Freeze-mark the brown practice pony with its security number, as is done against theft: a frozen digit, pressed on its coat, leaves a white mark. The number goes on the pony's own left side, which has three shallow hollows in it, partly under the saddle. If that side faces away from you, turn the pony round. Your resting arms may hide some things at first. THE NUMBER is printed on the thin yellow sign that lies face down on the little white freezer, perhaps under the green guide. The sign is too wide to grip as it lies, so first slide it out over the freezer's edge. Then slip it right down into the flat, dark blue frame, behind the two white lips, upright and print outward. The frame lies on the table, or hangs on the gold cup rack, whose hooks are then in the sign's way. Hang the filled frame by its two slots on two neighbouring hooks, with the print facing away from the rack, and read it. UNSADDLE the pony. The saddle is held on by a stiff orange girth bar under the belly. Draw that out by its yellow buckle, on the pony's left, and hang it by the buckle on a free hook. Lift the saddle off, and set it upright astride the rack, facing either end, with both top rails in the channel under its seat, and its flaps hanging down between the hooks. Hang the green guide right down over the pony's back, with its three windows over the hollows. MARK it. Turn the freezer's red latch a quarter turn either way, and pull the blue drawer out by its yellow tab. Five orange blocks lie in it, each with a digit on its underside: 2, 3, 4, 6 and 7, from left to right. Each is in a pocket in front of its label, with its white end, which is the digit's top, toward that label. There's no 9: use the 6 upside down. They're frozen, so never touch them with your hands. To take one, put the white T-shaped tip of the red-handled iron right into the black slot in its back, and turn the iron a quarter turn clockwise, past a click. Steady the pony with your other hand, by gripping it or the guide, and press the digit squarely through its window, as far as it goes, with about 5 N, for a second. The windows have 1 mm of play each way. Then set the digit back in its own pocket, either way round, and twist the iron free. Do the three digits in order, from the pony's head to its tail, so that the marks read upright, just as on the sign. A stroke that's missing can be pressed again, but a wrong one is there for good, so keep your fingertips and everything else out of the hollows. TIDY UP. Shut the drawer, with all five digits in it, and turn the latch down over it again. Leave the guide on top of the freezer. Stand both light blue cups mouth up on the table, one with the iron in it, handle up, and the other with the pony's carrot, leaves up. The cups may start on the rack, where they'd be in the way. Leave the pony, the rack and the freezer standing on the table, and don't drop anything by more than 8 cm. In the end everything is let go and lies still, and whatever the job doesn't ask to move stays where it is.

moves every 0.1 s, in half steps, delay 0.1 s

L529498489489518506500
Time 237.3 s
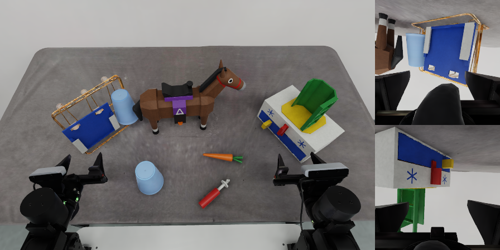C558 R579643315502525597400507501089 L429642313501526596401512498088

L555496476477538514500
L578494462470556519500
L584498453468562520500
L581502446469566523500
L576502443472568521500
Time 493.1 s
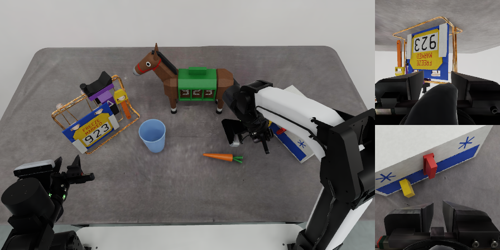C558 R560659334541590510510506401021 L420639310488541590401500487043

R403518453498522577514
R405516462498522575518
R410516471499522573512
R426514482498518563512
R441512489499516551507
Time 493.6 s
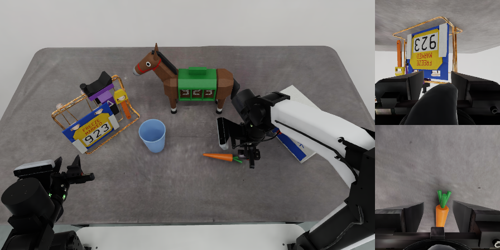C558 R541663323489599503491502400047 L420639310488541590401500487043

R464504499500510531500
R480498507503504515500
R492496509503500505500
R495498505
R495498505
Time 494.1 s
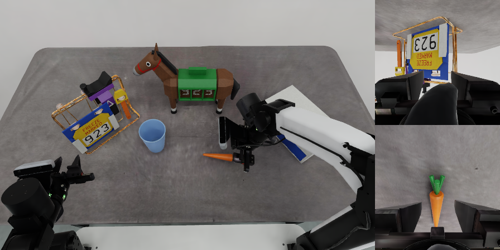C558 R537664323478597504486501401050 L420639310488541590401500487043

R495496505
R495496505
R495496503
R497496504
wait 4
R496516501
R491528502
R492536499
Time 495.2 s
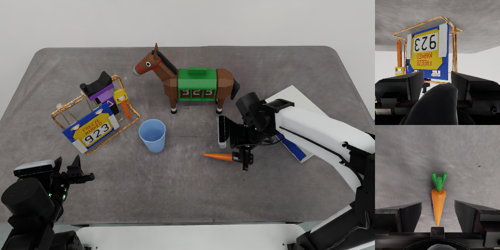C558 R536665324477597505487502401050 L420639310488541590401500487043

R494528497
R496522497
R496520497
R499522496
R499522496
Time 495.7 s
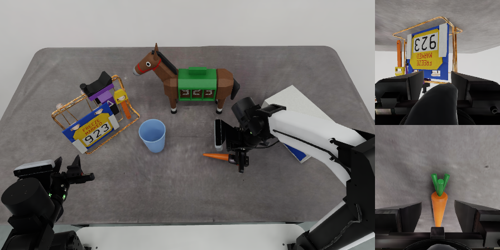C558 R535670324476597505487502401050 L420639310488541590401500487043

R499522496
R499520496
R501514496
R503510494
R503506494498502500460
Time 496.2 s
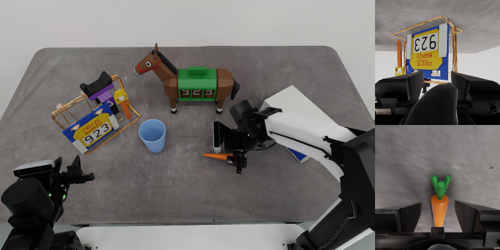C558 R534672325476597505487502401050 L420639310488541590401500487043

R503506494498502500460
R503506494498502500463
R503506494498500500477
R503504494498500498477
R503504494498500498477
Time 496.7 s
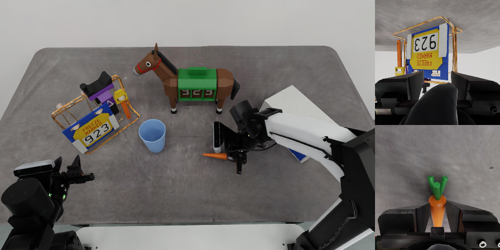C558 R534672325476597506487502401024 L420639310488541590401500487043

R503504496
R503504496
R503504496
R503504496
R502504498
R502504498
R502504498
hold
R502474498
R503444496
R490426508507486495490
R475422524518470493490
R462436531527448487490
R452442538534436484490
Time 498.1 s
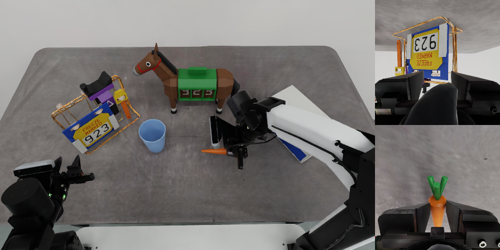C558 R530660326480598508503509400024 L420639310488541590401500487043

R443444544538430483490
R438440547540428483490
R432436546542428483490
R429432544542428483490
R425428541544430482490
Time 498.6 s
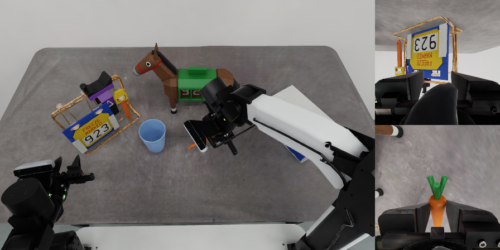C558 R514648334483595527556531424024 L420639310488541590401500487043

R421426540546430482490
R418424537546432482490
R414422537546432482490
R413426530546432480490
R411430528547434478490
